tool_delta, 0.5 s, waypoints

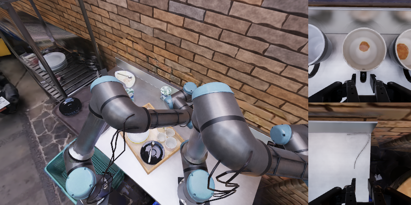R 628 807 273, 0 100 0, 79 0 -61, 30. L 228 914 614, 8 99 10, 79 0 -61, 34. Camera 958, 0 79 62, 100 -1 0

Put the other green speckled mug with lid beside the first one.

R500500500500500500501 L470440426501503494499
